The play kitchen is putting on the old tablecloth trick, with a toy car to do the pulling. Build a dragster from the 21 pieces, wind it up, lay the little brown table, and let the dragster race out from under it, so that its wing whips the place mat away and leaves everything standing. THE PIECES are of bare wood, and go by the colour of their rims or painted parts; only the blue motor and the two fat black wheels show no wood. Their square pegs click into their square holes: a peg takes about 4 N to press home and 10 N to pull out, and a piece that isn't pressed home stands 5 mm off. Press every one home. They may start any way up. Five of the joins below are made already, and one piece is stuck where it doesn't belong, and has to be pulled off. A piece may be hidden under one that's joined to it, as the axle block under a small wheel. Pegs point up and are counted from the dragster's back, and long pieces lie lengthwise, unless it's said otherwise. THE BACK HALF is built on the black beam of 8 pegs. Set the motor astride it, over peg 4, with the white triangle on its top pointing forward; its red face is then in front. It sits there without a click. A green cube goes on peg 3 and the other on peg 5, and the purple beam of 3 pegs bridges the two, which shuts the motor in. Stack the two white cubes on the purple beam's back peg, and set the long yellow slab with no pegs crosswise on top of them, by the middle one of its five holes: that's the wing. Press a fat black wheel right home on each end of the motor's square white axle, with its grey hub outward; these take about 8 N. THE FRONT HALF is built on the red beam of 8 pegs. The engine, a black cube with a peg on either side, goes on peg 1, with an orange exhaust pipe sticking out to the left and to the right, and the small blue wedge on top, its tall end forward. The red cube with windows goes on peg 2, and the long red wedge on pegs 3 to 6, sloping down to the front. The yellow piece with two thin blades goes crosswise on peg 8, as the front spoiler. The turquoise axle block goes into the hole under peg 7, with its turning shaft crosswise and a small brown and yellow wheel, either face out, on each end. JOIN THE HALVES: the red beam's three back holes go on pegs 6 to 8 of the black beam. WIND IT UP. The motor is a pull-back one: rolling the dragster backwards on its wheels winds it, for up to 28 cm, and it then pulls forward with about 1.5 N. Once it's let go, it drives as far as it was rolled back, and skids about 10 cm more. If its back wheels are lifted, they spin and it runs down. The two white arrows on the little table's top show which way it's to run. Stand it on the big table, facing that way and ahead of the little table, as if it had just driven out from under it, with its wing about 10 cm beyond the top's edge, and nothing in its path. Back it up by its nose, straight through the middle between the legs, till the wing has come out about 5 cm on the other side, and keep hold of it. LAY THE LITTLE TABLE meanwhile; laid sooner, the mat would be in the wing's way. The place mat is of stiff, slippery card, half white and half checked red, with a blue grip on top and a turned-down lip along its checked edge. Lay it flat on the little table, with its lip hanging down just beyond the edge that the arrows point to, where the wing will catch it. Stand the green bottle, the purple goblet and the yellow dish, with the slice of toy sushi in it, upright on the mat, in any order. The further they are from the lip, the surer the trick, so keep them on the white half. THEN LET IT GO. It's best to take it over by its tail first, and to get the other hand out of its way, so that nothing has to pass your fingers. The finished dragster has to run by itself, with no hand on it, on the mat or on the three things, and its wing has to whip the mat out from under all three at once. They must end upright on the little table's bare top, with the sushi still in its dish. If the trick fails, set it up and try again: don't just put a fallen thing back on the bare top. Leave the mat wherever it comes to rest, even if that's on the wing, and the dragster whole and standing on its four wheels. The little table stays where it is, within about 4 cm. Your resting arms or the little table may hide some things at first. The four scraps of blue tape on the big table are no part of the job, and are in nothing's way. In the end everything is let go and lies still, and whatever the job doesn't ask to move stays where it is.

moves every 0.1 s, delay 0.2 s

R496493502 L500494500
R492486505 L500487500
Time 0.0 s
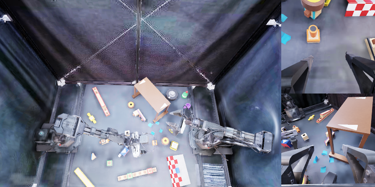C565 R556764337417545531460489409061 L522797294569572493510481402061

R489464510500503500500 L501468500
R489445514500505500500 L503450500
R498434511498506496500 L501431500499499497500
R506431507497506493500 L496424501499499497500
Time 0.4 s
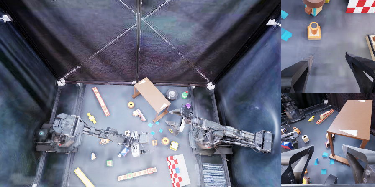C565 R554758338418547532458488410061 L520794294566575493511482402061

R512436497493505490500 L482421503500499498500
R515440489490503488500 L471421505500499499500
R520460477487499483500 L460424506500499500500
R524478468484496479500 L453429506499499500500
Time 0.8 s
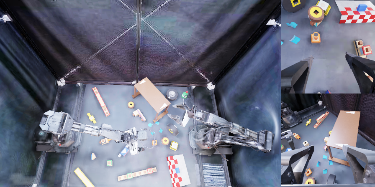C565 R557735339427559534450488414061 L514770296565576494513481403061

R527508462484492479500 L446437506499499501500
R528530461486491479500 L440445507499499502500
R535534467490492485500 L435454507500499503500
R543535472493494489500 L432460507500499503500
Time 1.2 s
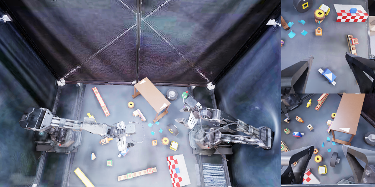C565 R565735329443581517452484414061 L496747298564577495515481403061

R554525479496497494500 L429470507499499504500
R560518482498499497500 L427476507499499504500
R555514486 L425487507499500505500
R547513490499500499500 L425495506499500505500
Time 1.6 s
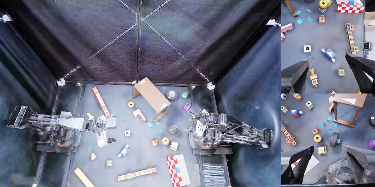C565 R580743321450586509455484412061 L474736301562578495517481403061

R529509494 L433512504499500507500
R515506496 L442526502499501508500
R505503499 L448533501499501508500
R502502500 L451534502499500507500
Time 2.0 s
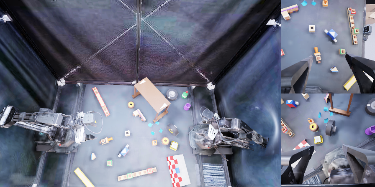C565 R594747317451587510454484413061 L449734303558581494519480404061

R501502501 L447525504499500505500
R500501502 L442517505500500504500
R500501502 L448512506500500503500
R500501502 L456512504501502503500
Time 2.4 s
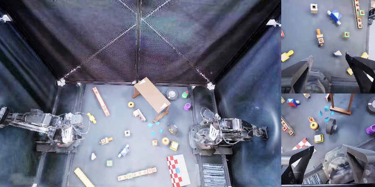C565 R595747317450586509455483412061 L429743305555583493520479404061

R500501502 L474510504501501503500
L488507502501499503500
L497505500501499503500
L500503500501499503500
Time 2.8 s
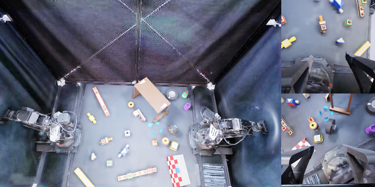C565 R595747317451587509455483412061 L415745306554583491518478404061

L502503500502499503500
L502503499502500503500
L502503499501499503500
L503503499501499503500
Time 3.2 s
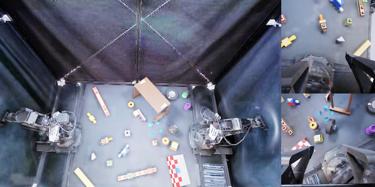C565 R595747317451587509455483412061 L414746306554584492518478404061

L503503499
L502501500
hold
hold
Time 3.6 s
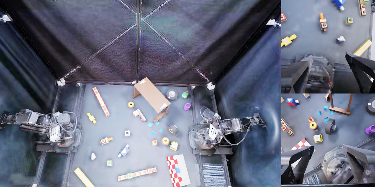C565 R595747318451587509455483412061 L415746306553585492519479404061

hold
hold
hold
hold
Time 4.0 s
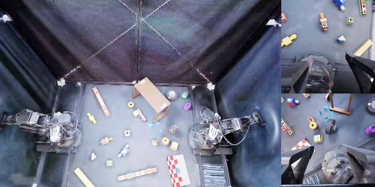C565 R595747318451587509455483412061 L415747306552585492519480404061

hold
hold
hold
hold
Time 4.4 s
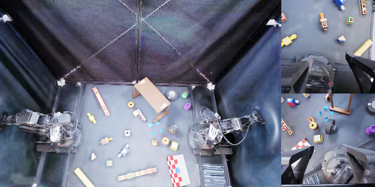C565 R595747318451587509455483412061 L415747306552585493519480404061

hold
hold
hold
hold
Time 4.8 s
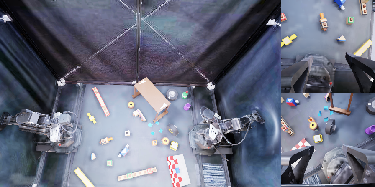C565 R595747318451587508455483412061 L415747306552585493519480404061

hold
L504503501499496502500
L508506501498492505500
L517515506496482511500
L523523509494476516500
L526530517491469519500
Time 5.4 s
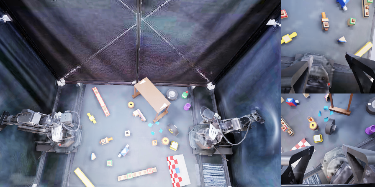C565 R595747318451587509455483412061 L417748307549587494528478406061

L525536524488465520500
L521538531485462519500
L518540533483461517500
L511541536481460514500
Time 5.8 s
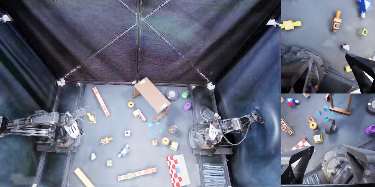C565 R595747318451587509455483412061 L428757314529596498564479426061

L506541538480459512500
L499541540479457510500
L494541541479457509500
L487541540478455507500
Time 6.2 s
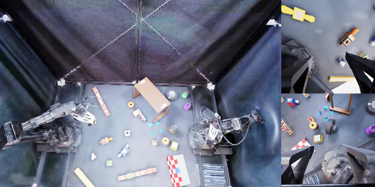C565 R595747318451587509455483412061 L433772329515598486594482470061

L482542538478454505500
L477541534478454503500
L474541531479454502500
L478534520483463501500
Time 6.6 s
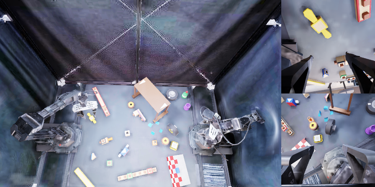C565 R595747318451587509455483412061 L428787346518593469596490528061

L484527511488472500500
L493515501493485499500
L498506497497493499500
L500500495
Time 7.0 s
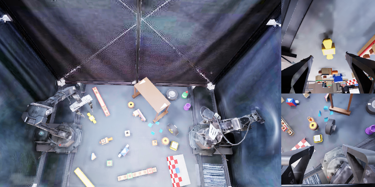C565 R595747318451587509455483412061 L420800356532587462576500565061

L501498495
L501498495
L500498495
L501497497
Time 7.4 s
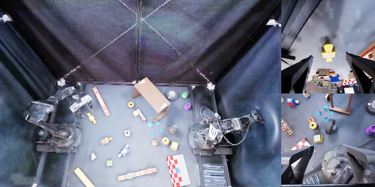C565 R595747318451587509455483412061 L419802356534586462573502568061

L501497498
hold
hold
hold
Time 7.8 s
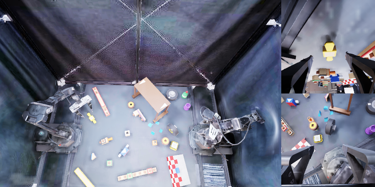C565 R595747318451587509455483412061 L419801355534586462573501568061

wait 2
L502501498
L505501497
L507506494
L509511492
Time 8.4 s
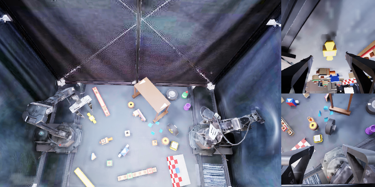C565 R595747318451587509455483412061 L420801354534586462573501568061

L508514492
L506514493
L503511496
L501507497
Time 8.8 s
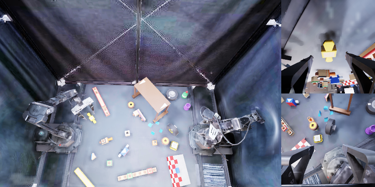C565 R595747318451587509455483412061 L423804352535586462573501568061

L500504498
L500503499
L500502498
L500502499
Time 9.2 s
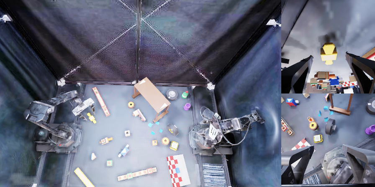C565 R595747318451587509455483412061 L423806352535586463572501569061

L500502499500501500460
L500501500500501500460
L500501499500500500470
L499500500500500500488
L500500500500500500489
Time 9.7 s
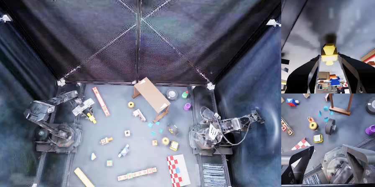C565 R595747318451587509455483412061 L424806351534586462573501568030

L500500500500500500489
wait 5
L500496500
L500492500
L501481506501497500490
L504471512502494500490
L508462531504484500490
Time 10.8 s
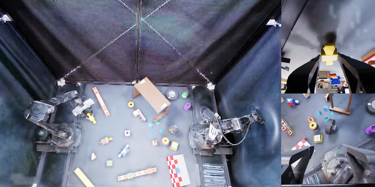C565 R595747318451587509455483412061 L423805351534586461573502568030

L512458547506475500490
L512460564507465499490
L511463573507459499490
L505475578504452498490
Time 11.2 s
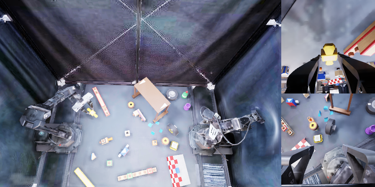C565 R595747318451587509455483412061 L426794360540587471556501583030

L500485581503449498490
L490503579501447498490
L484515577500447498490
L482521562499456498490
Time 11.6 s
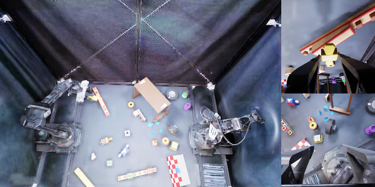C565 R595747318451587509455483412061 L426788384549587500501499600030

L482522548500466498490
L488516529501480499490
L492509518502490499490
L496503510501495499490
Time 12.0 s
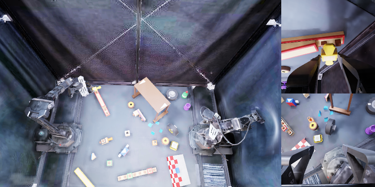C565 R595747318451587509455483412061 L420797402544587523452502588030

L497500506
L497498505
L497497504
L497497504
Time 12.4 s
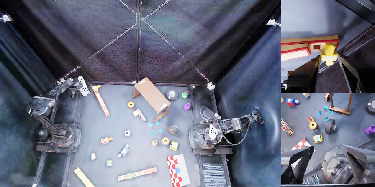C565 R595747318451587509455483412061 L420799404544586524449502586030

L497497504
L498497504
L499497503
L499497502
L500497502
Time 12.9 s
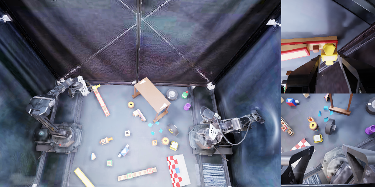C565 R595747318451587509455483412061 L419799404544586524448502586030

L500497502
L500497502
L500497502
L500498501
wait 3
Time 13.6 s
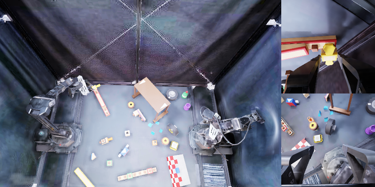C565 R595747318451587509455483412061 L419798404544586525448502585030

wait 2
L499503500501500500490
L498504501
L498504500
L499504497
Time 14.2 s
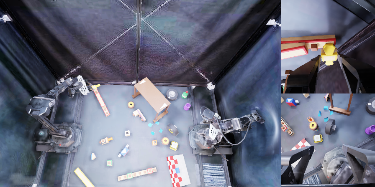C565 R595747318451587509455483412061 L419798405544586526448501585030

L499505497
L499505496
L499506496
L500506497
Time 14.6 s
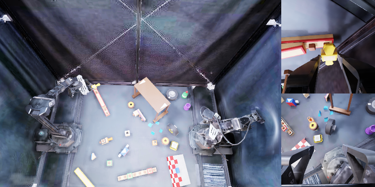C565 R595747318451587509455483412061 L418798406544585527448500585030

L500506498
L500507498
L500506498
L500504499
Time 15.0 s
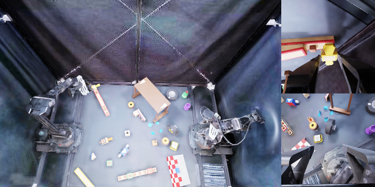C565 R595747318451587509455483412061 L418799405544586527448500585030

L500503499
L500503499
L500502499
L500502499
L500502499
L500502499
L500500500
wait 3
L500501500
L499502499
L499502498
L499502498
L499502497
L499502496
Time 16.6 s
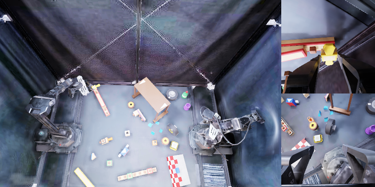C565 R595747318451587509455483412061 L418799405544586527448501585030

L499501497
L499502497
L499502498
L500503499
L500503499
L501503499
L500503499
L500504499
L500504499
L500503499
L500503499
L500503499
L500503499
L500503499
L500504498
L500503499
L500503498
L500502496
L499502496
L499502496
L499502496
L498502495
L498502495
L499502495
L499503497
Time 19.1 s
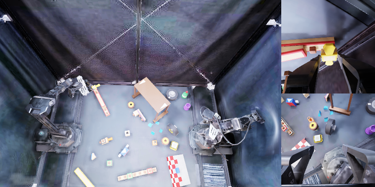C565 R595747318451587509455483412061 L418799405545585527448500585030

L500504497
L500504497
L500505497
L500504498
L500504497
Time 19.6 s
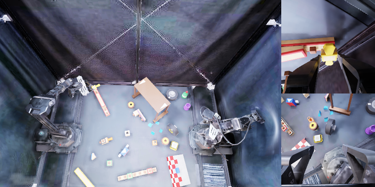C565 R595747318451587509455483412061 L418799405545585527448500585030

L500504497
L500504497
L500504497
L500504497
L500505496
L500505496
L500500499
L499496501500500500490
L499495499498500501490
L499493499497500501490
L499494500
L500496502
L500496504
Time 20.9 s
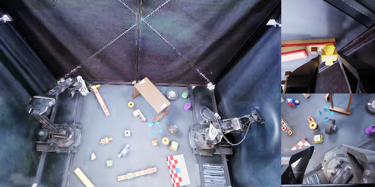C565 R595747318451587509455483412061 L418799404544587524448503585030

L501496504
L501496504
L501496504
L501496504
L501496503
L501497502
L501497502
L501498501
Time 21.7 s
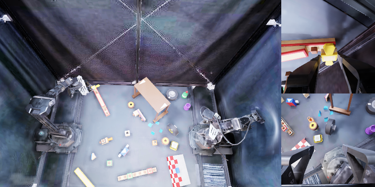C565 R595747318451587509455483412061 L418799404544587524448502585030

L500498501
L500498501
hold
hold
hold
L501499500
L502500500
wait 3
